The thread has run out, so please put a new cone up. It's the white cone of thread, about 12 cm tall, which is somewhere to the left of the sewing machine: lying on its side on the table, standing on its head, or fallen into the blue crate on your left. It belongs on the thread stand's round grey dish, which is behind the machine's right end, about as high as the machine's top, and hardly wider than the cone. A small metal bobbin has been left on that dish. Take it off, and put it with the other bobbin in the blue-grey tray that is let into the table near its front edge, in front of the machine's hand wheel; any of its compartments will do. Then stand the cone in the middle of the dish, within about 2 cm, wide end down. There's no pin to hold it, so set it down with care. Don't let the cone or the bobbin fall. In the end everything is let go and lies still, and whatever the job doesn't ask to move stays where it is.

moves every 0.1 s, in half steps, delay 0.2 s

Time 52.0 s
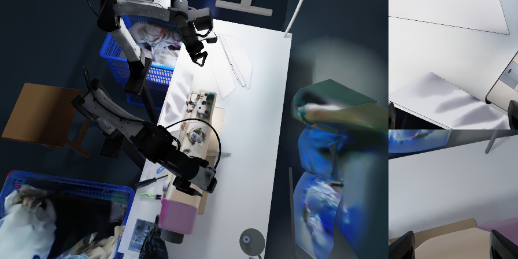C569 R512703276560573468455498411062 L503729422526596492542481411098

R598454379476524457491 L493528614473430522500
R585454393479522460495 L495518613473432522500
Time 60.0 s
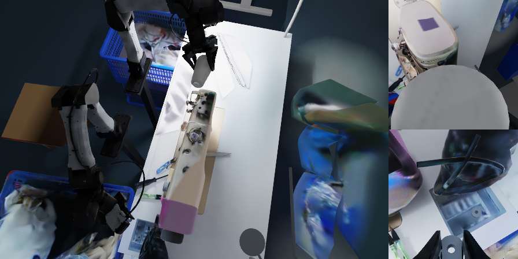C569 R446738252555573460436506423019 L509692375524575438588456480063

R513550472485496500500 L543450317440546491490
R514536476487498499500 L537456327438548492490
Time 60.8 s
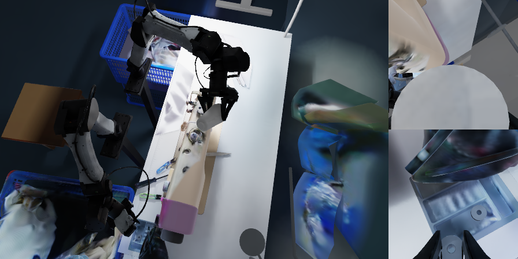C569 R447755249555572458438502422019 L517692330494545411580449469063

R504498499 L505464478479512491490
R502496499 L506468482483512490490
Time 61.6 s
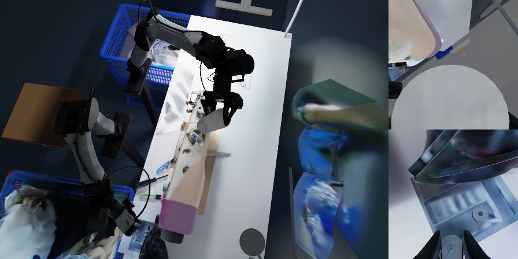C569 R447755249555572458438502421019 L518687325489535407576442470063

hold
hold
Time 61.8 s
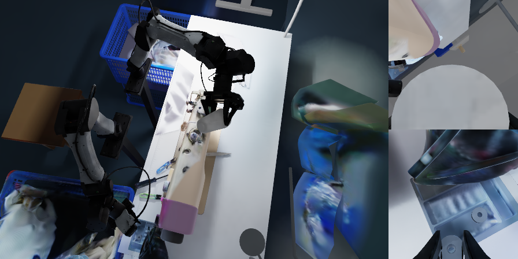C569 R448755249555572458438501421019 L518686324489534407575441470063

hold
hold
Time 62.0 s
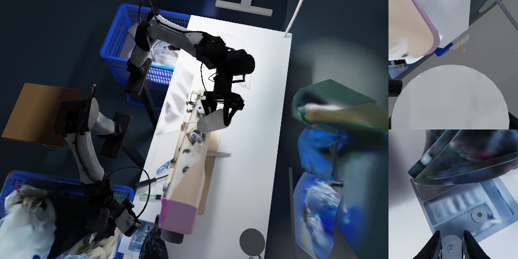C569 R448755249555572458438501421019 L518686324488534407575441470063

hold
hold
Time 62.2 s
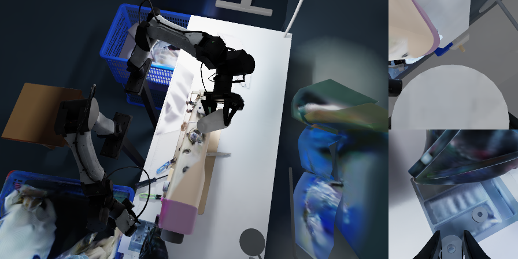C569 R447755249555572458438502421019 L518686324488533406575441470063

hold
L501504502
R504520491 L501504502
R509540479
R512556474 L501504502
R514560474
R513544478493502498500
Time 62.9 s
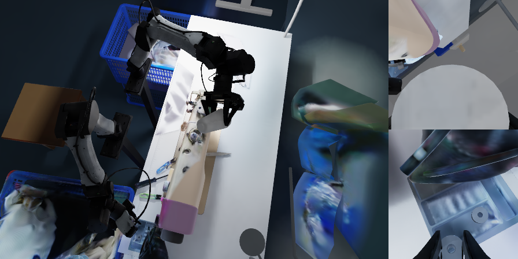C569 R448758248555573459438503421019 L518686324488533406575441470063

R511534480491502498500
R509520487493502498500
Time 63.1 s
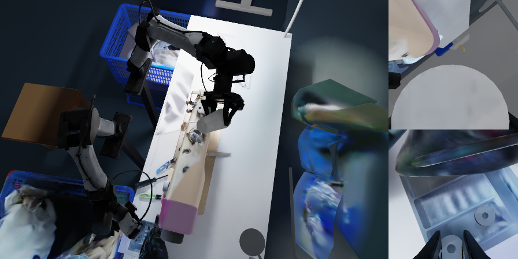C569 R449763247555574461439503421019 L518686324488534407575441469063

R505516497
R503514503
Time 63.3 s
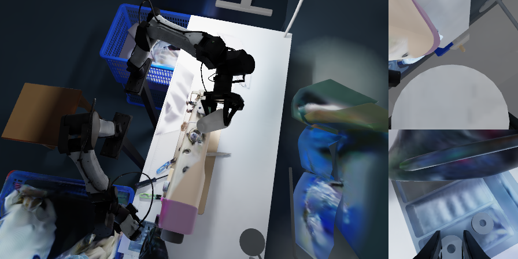C569 R449765245555572459439501421019 L518686324488534407575441469063

R502514506
R502516508502502499514
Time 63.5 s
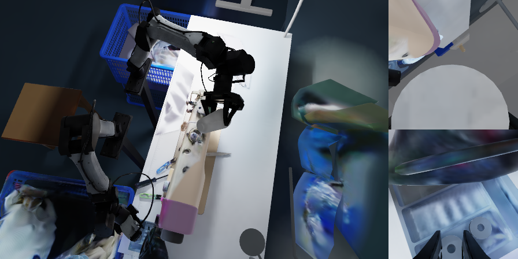C569 R450765244555572458439500421019 L518686324488534407575441469063

R502516508504502499510
R500516508504502499505
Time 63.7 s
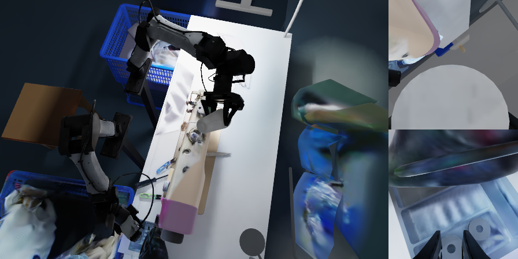C569 R450765244555571457439500421021 L518686324488534407575441469063

R500512506
R499506504
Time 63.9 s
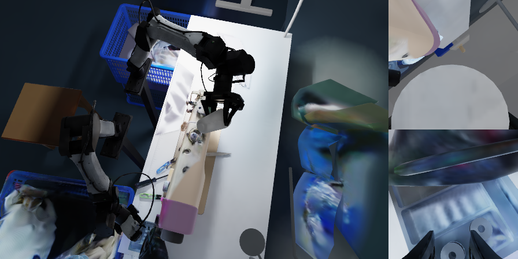C569 R450766244556571457439501421030 L518686324488534407575441469063

R499504504
R499504504
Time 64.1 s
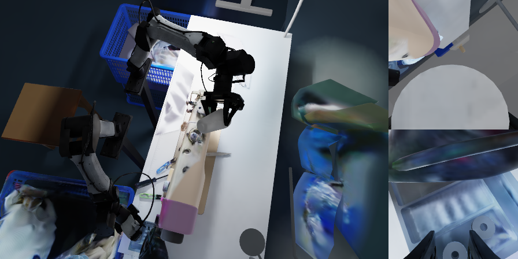C569 R450766244555571457438501421029 L518686324489534407575441469063

R501502504
R501502504
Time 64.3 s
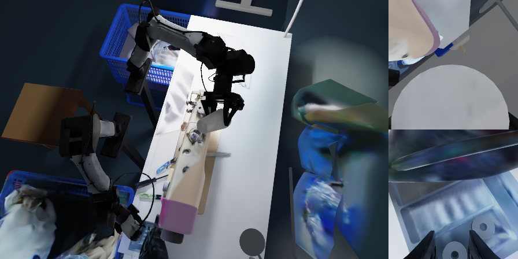C569 R450766244555571457438501422029 L518686324489534407575441469063

R501502504
R501502504
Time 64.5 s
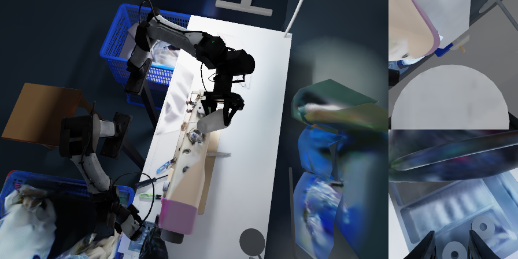C569 R450766244555571457438501422029 L518686324488534407575441469063

R501502504
R501502504
R501502504
R501502504
R501502504
R501504504
R501502502
R501502504
R501502502
R493474506
R486446510
R486394518500504500500
R486342516493508496500
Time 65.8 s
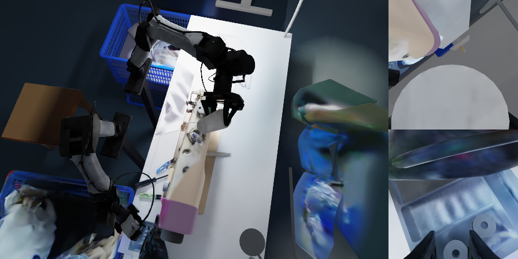C569 R450767246555572459438503422029 L518686324488534407575441469063

R499310519490516492505
R513304526489524489505
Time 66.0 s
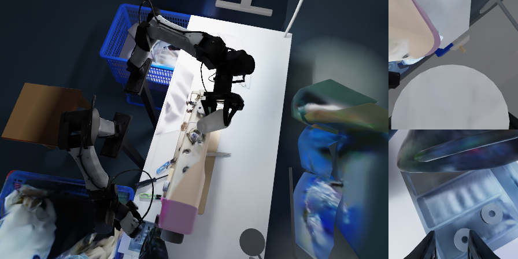C569 R449761249555574461438505422029 L518686324488534407575441469063

R522318538494530487507
R524328543501536487500
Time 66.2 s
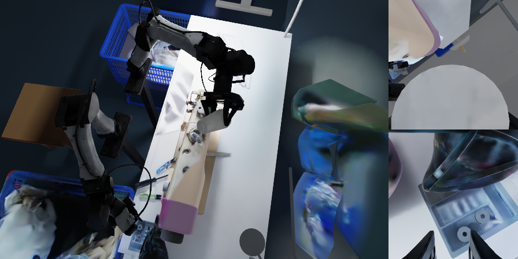C569 R450746251555571456435502424031 L518686324488534407575441469063

R517328541501540487506
R515324540500542485500
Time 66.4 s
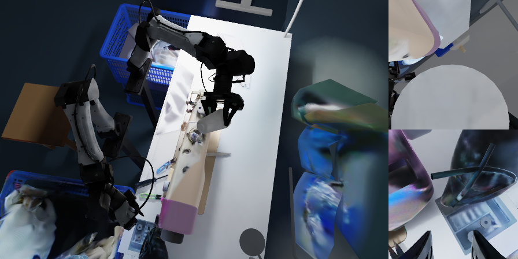C569 R453733255554569452432503427036 L518686324488534407575441469063

R511324543498544486506
R509326543498546486500
